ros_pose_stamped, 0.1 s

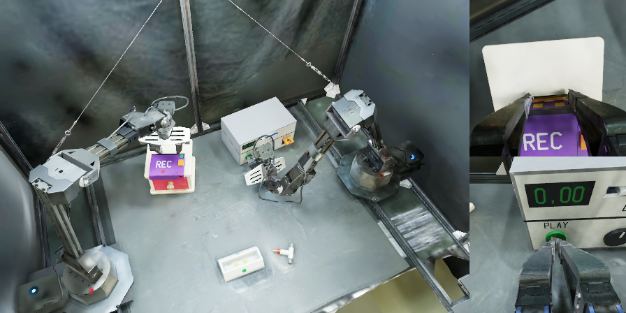R 211 -115 39, 93 10 -37, 10 -99 0, 0. L 282 146 131, 25 -9 -97, -37 -93 -1, 42. Camera -480 242 1075, 56 -24 -80, -39 -92 0
right_pose: {position: {x: 0.2106, y: -0.1147, z: 0.0391}, orientation: {x: -0.825, y: -0.041, z: -0.562, w: 0.030}}
right_gripper: {position: 0.0000}
left_pose: {position: {x: 0.2825, y: 0.1460, z: 0.1313}, orientation: {x: 0.973, y: -0.188, z: 0.131, w: 0.019}}
left_gripper: {position: 0.0416}

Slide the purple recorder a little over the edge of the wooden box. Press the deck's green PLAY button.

right_pose: {position: {x: 0.2135, y: -0.1155, z: 0.0404}, orientation: {x: -0.825, y: -0.038, z: -0.564, w: 0.028}}
left_pose: {position: {x: 0.2767, y: 0.1465, z: 0.1255}, orientation: {x: 0.974, y: -0.189, z: 0.120, w: 0.014}}
left_gripper: {position: 0.0421}
